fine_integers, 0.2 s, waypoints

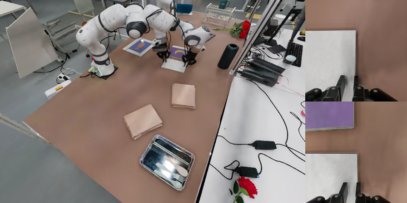R 594 -121 16, -22 3 -97, 96 16 -22, 18. L 397 -154 19, 23 -2 -97, -96 -17 -23, 18. Camera 819 -1102 767, -30 51 -80, 87 50 -1
59383,-12066,1645,-19080,-22400,1794,1806,39663,-15398,1860,-22853,19347,-2931,1831

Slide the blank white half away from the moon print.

59360,-13232,2845,-19040,-22402,1827,3366,38995,-16243,2260,-22853,19713,-2762,3413
